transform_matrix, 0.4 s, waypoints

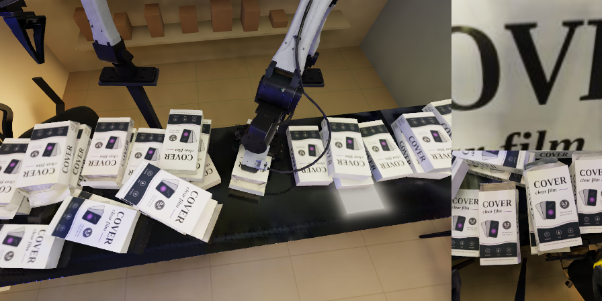R 272 -350 315, 47 2 -88, 2 -100 -2, 98. L 335 138 21, 16 -9 -98, -27 -96 5, 92. Camera 604 51 583, -45 0 -89, 0 100 1
right matrix: 0.881 0.019 0.473 0.272 0.009 -1.000 0.023 -0.350 0.474 -0.016 -0.881 0.315; gripper: 0.098
left matrix: 0.950 -0.269 0.155 0.335 -0.258 -0.962 -0.092 0.138 0.174 0.047 -0.984 0.021; gripper: 0.092

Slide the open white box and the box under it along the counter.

left matrix: 0.948 -0.258 0.189 0.341 -0.252 -0.966 -0.054 0.152 0.196 0.004 -0.981 0.025; gripper: 0.088
